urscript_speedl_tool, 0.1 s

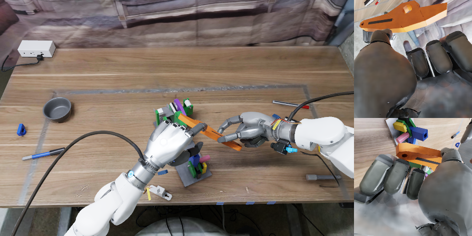R 127 691 410, -84 46 -28, -8 -62 -78, 34, tips -44 -139 236, -43 -187 237, -14 -141 137, 7 -140 130, 21 -146 122. L 65 653 389, 54 59 59, 16 -77 62, 30, tips -60 150 219, -60 189 219, -25 149 131, -6 151 126, 10 156 118. Camera 877, 0 82 57, 100 0 0

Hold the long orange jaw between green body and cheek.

speedl(in_tool([0.000, 0.000, 0.000, 0.00, 0.00, 0.00]), a=5) # right
rq_move(255) # right
set_thumb([0.000, 0.000, 0.000]) # right
set_index([0.000, 0.000, 0.000]) # right
set_middle([0.000, 0.000, 0.000]) # right
set_ring([0.000, 0.000, 0.000]) # right
set_little([0.000, 0.000, 0.000]) # right
speedl(in_tool([-0.001, 0.001, 0.004, 0.00, 0.00, 0.00]), a=5) # left
rq_move(168) # left
set_thumb([0.000, 0.000, 0.000]) # left
set_index([0.000, 0.000, 0.000]) # left
set_middle([0.000, 0.000, 0.000]) # left
set_ring([0.000, 0.000, 0.000]) # left
set_little([0.000, 0.000, 0.000]) # left
